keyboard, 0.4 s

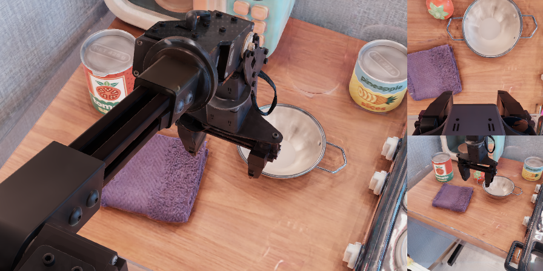R 22 489 311, 4 100 5, 90 -1 -43, 52. Camera 599, 0 83 56, 100 0 0

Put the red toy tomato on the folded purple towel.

> d5 f6 w35 k1 q9
